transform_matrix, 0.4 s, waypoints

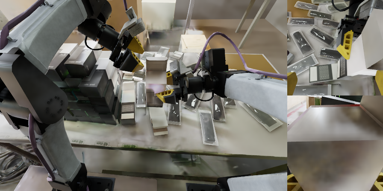R 292 -26 208, 4 98 -21, 99 -1 15, 48. L 350 43 290, -1 -81 -59, -99 -6 10, 94. Camera -17 -1 550, 62 7 -78, 6 -100 -4
right matrix: -0.145 0.989 0.038 0.292 0.209 -0.007 0.978 -0.026 0.967 0.150 -0.205 0.208; gripper: 0.048
left matrix: 0.120 -0.993 -0.014 0.350 -0.588 -0.060 -0.807 0.043 0.800 0.105 -0.591 0.290; gripper: 0.094

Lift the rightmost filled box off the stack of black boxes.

right matrix: -0.111 0.993 0.033 0.272 0.212 -0.009 0.977 -0.011 0.971 0.115 -0.209 0.198; gripper: 0.043
left matrix: 0.236 -0.958 0.164 0.337 -0.627 -0.279 -0.728 0.076 0.743 0.069 -0.666 0.313
